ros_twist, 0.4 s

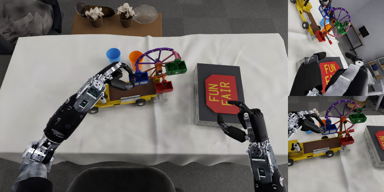R 322 -283 201, 77 60 -22, 51 -38 77, 47, tips 28 6 146, 17 74 142, 2 26 75, -14 30 76, -32 34 79. L 454 10 176, 14 -83 -54, 99 13 5, 12, tips -16 31 138, -5 67 135, 6 33 70, 22 35 69, 39 39 69. Camera 112 -23 772, 42 0 -91, -1 -100 0

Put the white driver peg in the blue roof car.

right_twist: {linear: {x: 0.000, y: 0.000, z: 0.000}, angular: {x: 0.00, y: 0.00, z: 0.00}}
right_gripper: {position: 0.050}
right_thumb: {thumb_x: 0.000, thumb_y: 0.000, thumb_z: 0.000}
right_index: {index_x: 0.000, index_y: 0.000, index_z: 0.000}
right_middle: {middle_x: 0.000, middle_y: 0.000, middle_z: 0.000}
right_ring: {ring_x: 0.000, ring_y: 0.000, ring_z: 0.000}
right_little: {little_x: 0.000, little_y: 0.000, little_z: 0.000}
left_twist: {linear: {x: -0.001, y: -0.001, z: -0.010}, angular: {x: 0.00, y: 0.00, z: 0.00}}
left_gripper: {position: 0.000}
left_thumb: {thumb_x: 0.000, thumb_y: 0.000, thumb_z: 0.000}
left_index: {index_x: 0.000, index_y: 0.000, index_z: 0.000}
left_middle: {middle_x: 0.000, middle_y: 0.000, middle_z: 0.000}
left_ring: {ring_x: 0.000, ring_y: 0.000, ring_z: 0.000}
left_little: {little_x: 0.000, little_y: 0.000, little_z: 0.000}
